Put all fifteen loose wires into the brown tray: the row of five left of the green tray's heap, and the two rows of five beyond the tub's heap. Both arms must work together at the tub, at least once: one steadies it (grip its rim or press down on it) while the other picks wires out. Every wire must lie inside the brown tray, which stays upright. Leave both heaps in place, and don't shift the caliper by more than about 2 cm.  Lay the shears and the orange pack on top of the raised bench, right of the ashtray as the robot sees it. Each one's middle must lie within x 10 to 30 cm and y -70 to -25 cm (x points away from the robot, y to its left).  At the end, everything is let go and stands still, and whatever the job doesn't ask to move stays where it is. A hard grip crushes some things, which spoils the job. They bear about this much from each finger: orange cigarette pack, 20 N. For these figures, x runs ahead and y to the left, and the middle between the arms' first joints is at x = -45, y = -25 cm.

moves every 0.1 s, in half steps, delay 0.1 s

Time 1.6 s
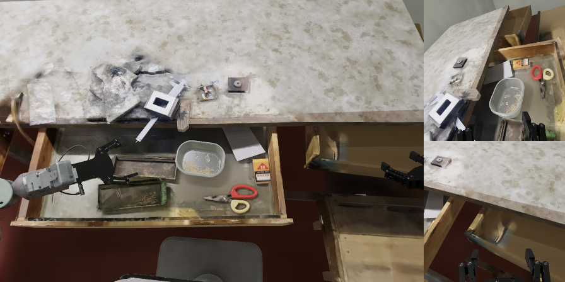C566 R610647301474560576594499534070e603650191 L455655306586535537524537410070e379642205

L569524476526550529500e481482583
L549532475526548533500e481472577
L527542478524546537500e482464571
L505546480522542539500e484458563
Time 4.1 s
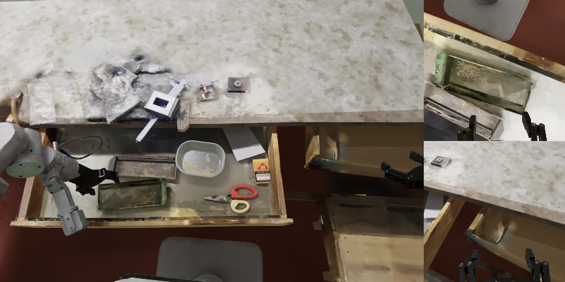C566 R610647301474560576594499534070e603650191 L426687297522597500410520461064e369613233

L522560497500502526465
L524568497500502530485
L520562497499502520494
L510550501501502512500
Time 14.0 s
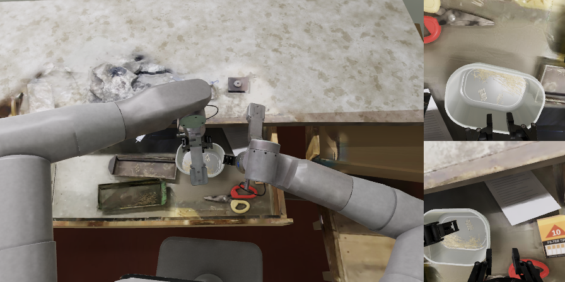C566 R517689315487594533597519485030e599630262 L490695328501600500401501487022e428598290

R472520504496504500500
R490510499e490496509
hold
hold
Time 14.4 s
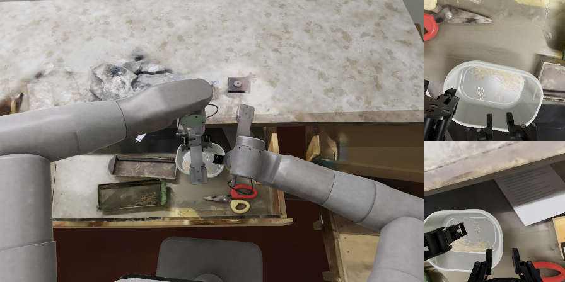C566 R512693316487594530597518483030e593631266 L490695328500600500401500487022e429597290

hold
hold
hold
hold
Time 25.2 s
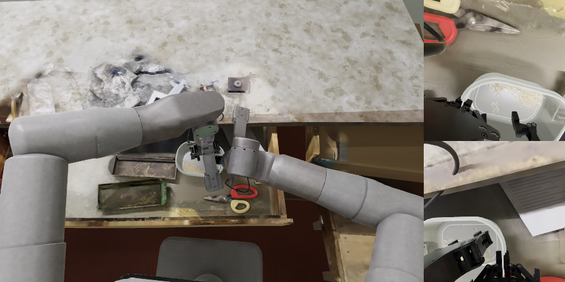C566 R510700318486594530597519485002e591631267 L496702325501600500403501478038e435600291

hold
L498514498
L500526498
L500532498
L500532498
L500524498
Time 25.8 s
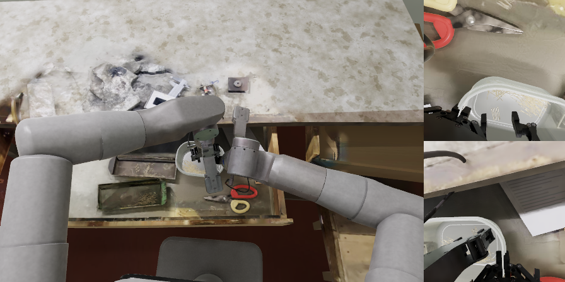C566 R510700318486594530597519485002e591631267 L496707325501600500403501478038e436602291

L498516498
L500508500
L500508500
L500504500500500502488
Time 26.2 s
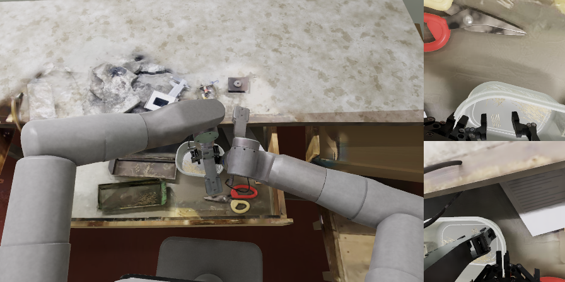C566 R510700318486594530597519485002e591631267 L496710325501600500403501478038e436604291

L500504500500500502488
L500506500500500500483
L500506500500500500489
L500506500500500500489
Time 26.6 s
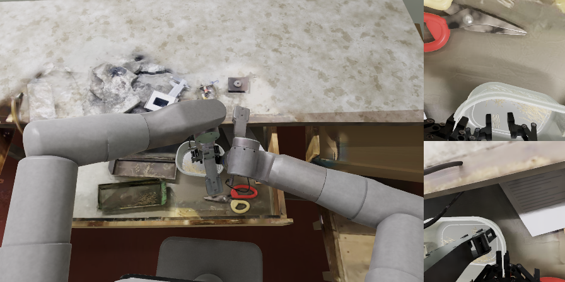C566 R510700319486594530597519485002e591631267 L496710325500600500402500478022e437605291

L500504500500500500494
L500506500500500500492
L500506500500500500495
L500506500500500500495
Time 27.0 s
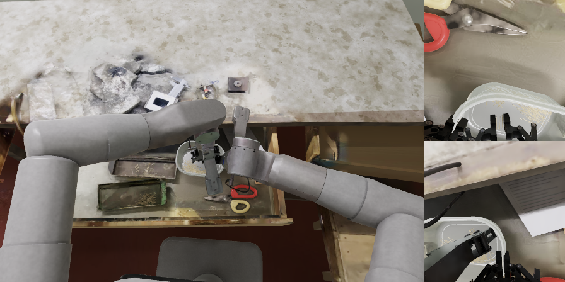C566 R510700319486594530597519485002e591631267 L496711325500600500403500478011e437605291

L500504500
L500504500
L500504500
L500504500
L500498500
L500494500
L500476500
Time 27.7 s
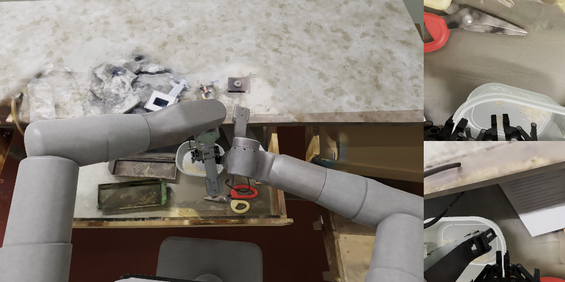C566 R510700318486594530597519485002e591631267 L496711325500600500402500478009e437604291

L500458502
L500440504
L500432504
L502440504
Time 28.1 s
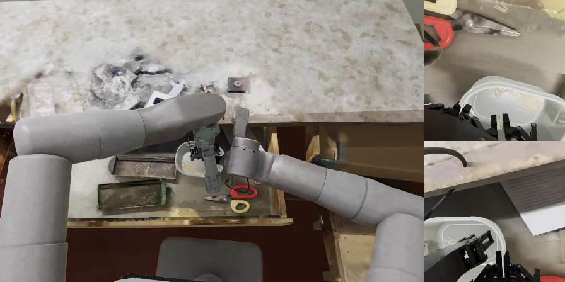C566 R510700318486594530597519485002e591631267 L496703324499600499403499478009e436600291

L502452504e500458494
L502474502e504470496
L498488504
hold
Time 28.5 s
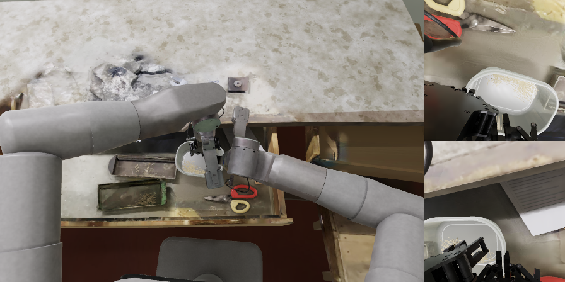C566 R510700318486594530597519485002e591631267 L496695325500600500403500477009e434594290

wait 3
L468500494500496500500
L435500488500494500500
L401502484500490500500
L389500479500490500500
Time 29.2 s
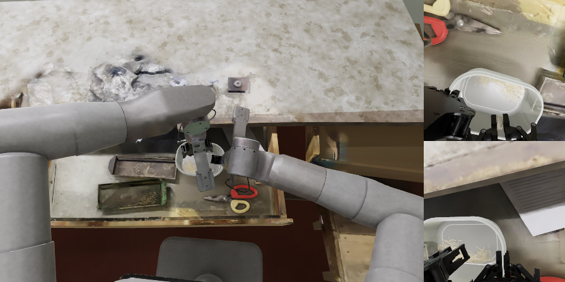C566 R510700318486594530597519485002e591631267 L488695323500600500403500475009e427592289

L382502477500490500500
L388504477500488500500
L411524481500492500500
L431542486
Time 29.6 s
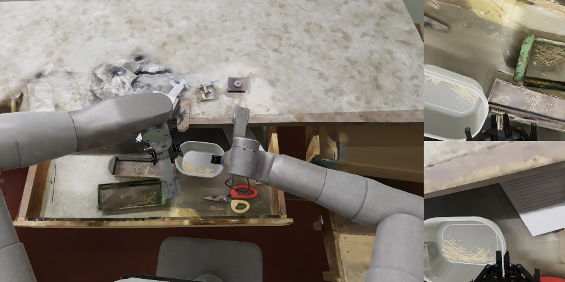C566 R510700318486594530597519485002e591631267 L466697319500600500405500469009e410590283

L457554486e465542490
L471558488e476552495
L491548490
L498536496
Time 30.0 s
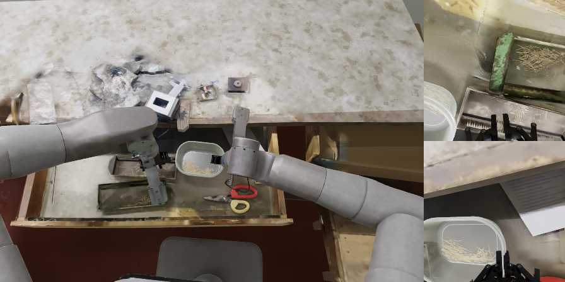C566 R510700318486594530597519485002e591631267 L458706317500600500405500468009e404596281

L502516502500498498508
L500506500500498500508
L500502500500498500506
hold
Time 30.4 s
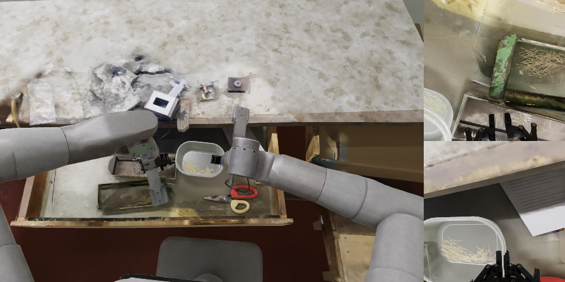C566 R510700318486594530597519485002e591631267 L458709317500600500405500467016e404598281

hold
hold
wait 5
R500500500500500500528 L498474500
R500500500500500500528 L498450500
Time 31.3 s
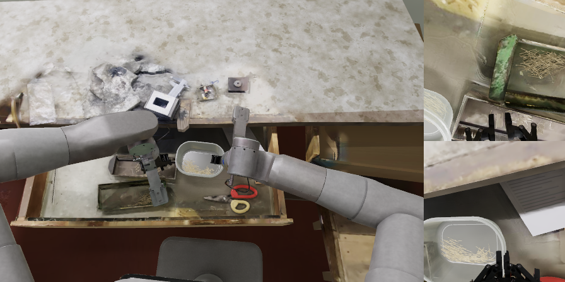C566 R510700318486594530597519485005e591631267 L458709316500600500406500467016e403598280

R500500500500500500520 L482434493502502494500
L463432480501502490500
R504480494 L436434468499500486500
R505460488 L426440460499500484500e400502400
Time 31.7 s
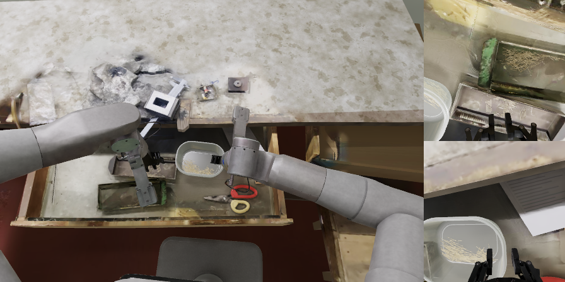C566 R510700318486594530597519485029e592631267 L453697313505600499405504468016e394593273

R505452482502486500513 L419442457501498484500e401516386
R507456478504472500513 L427442456501498482500
R510474473508454498509 L427440458501498480500
R510488471510440497500 L423442458501498480500
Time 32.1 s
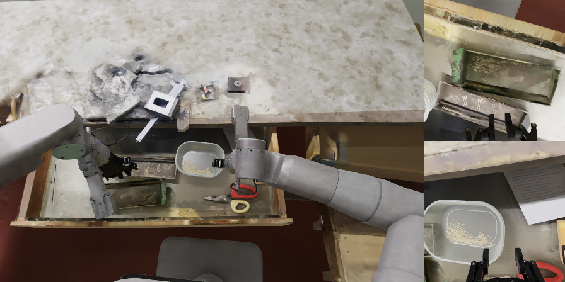C566 R511692313483594529598518500040e596627265 L437686304516599498406515468016e377596251

R514500467508434496500e539466480 L438452466501496484500
R514500469508436494500e533472482 L454462475501496488500
R514498469508436494500 L479478489502500494500
R510498465508436496500 L494492500
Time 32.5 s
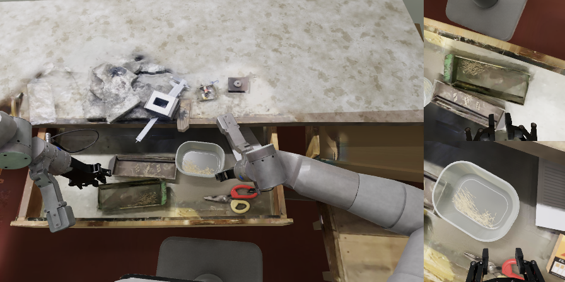C566 R512692307473593524587514547041e603622262 L426677297526597498409523467016e369602233

R514498465508436496500
R512498465506436496500
R512500465506438496500
R510500463506436496500e512444505
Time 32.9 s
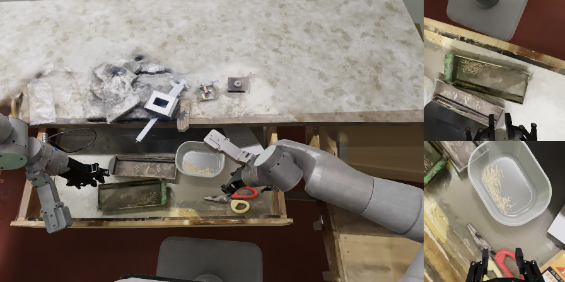C566 R514692300466593515556507583041e607619259 L425677297526597498409524467016e369603232

R512500463508434494500e507424514
R516496471510434493500
R505512480508452496500
R495530490506470496500
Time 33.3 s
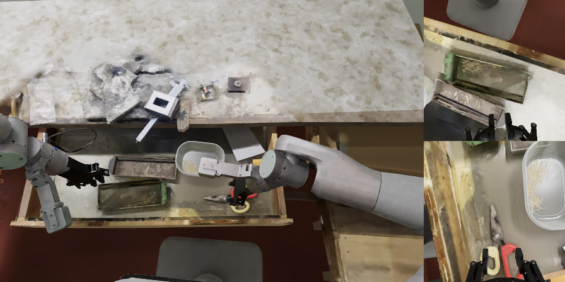C566 R516693293465593503514502599041e608610260 L425677297526597498409524467016e369603232

R487540491502484498500
R484540497
R490526497
R496512494
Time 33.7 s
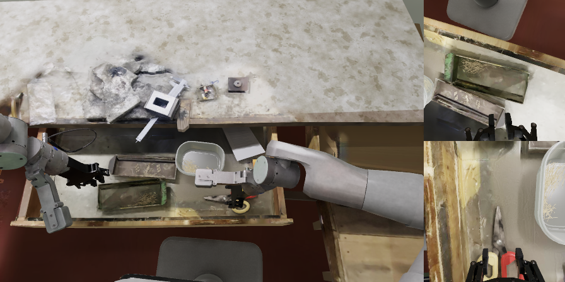C566 R514700292466594502504499600041e605609264 L425677297526597498409524467016e369603232

hold
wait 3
R496516500498502500500
R494530500498504500500
R494534496
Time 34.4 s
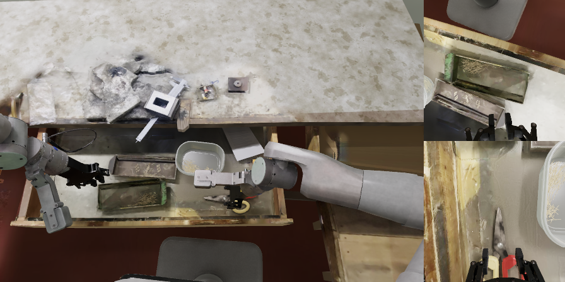C566 R513703292466594502505500600041e604611264 L425677297526597498409524467016e369603232

R492532494
R492524498
R494518498
R496510498500500500482
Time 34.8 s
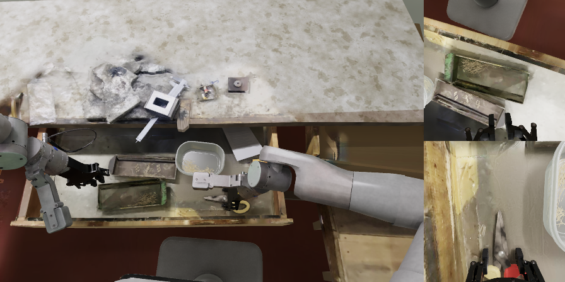C566 R512708292466594501506501600041e602614265 L425677297526597498409524467016e369603232

R498504498500500500482
R500500498500500500487
hold
hold
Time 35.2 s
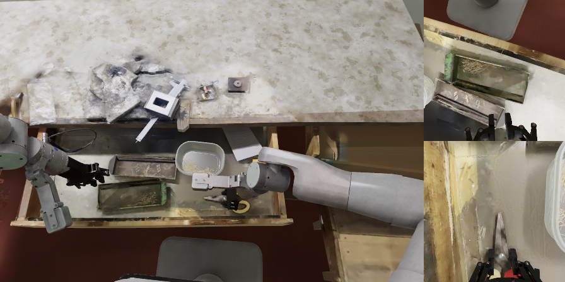C566 R511709292466594502506500600024e601615266 L425677297526597498409524467016e369603232

hold
hold
R500500500500500500485
R500500500500500500485
R500500500500500500487
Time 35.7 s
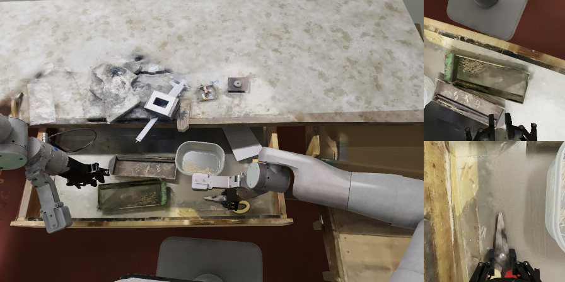C566 R511709292466594502506500600022e601615266 L425677297526597498409524467016e369603232

R500500500500500500488
R500500500500500500488
R500488500
R500476500
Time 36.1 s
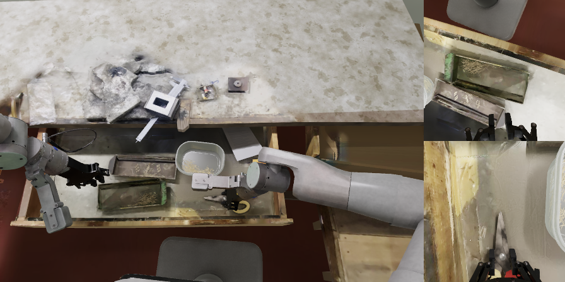C566 R511709292466594501506501600022e602615265 L425677297526597498409524467016e369603232

R498446504
R498426506
R496428508
R498442508
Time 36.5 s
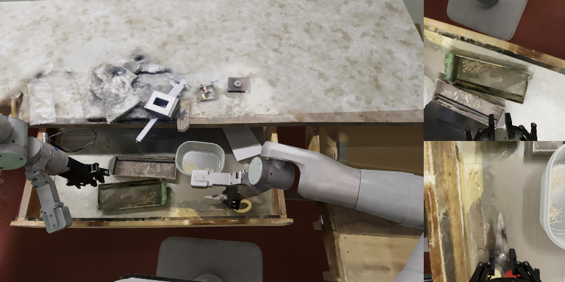C566 R511699291466594501506501600022e603611265 L425677297526597498409524467016e369603232

R498468506
R498486506
R500496502
R500496502
